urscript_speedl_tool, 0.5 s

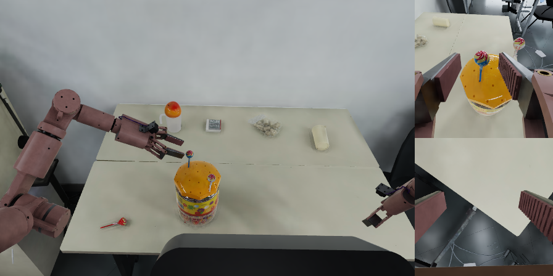R 497 720 461, -1 96 28, 78 -17 60, 81. L -69 628 621, 86 51 8, 9 0 -100, 46. Camera 935, 2 68 73, 100 -2 0

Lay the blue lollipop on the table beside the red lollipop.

speedl(in_tool([0.000, 0.000, 0.000, 0.00, 0.00, 0.00]), a=5) # right
rq_move(0) # right
speedl(in_tool([-0.011, 0.005, 0.049, -0.02, 0.51, 0.01]), a=5) # left
rq_move(107) # left
